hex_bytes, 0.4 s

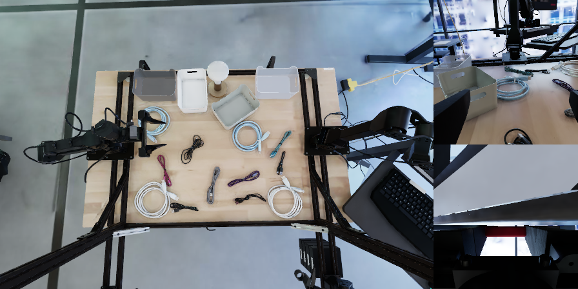R 921 766 57, 92 40 -2, 2 0 100, 50. L -204 738 176, 100 3 5, 4 9 -99, 80. Camera 924, 0 98 18, 100 0 0

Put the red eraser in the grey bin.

7EB7F5740801813807E2F800800800800800800000
